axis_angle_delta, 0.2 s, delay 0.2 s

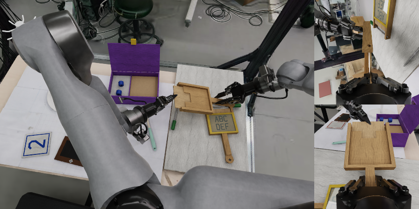R 465 -10 95, -15 77 -62, 98 19 0, 22. L 434 162 147, 71 -65 -28, -6 34 -94, 4. Camera 6 173 872, 46 7 -88, 15 -99 0

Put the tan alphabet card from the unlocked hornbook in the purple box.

right position: 0.0 0.0 0.0; gripper: 0.0
left position: -0.8 4.7 1.8; rotation: -0.05 -0.04 1.00 0.4; gripper: 0.0
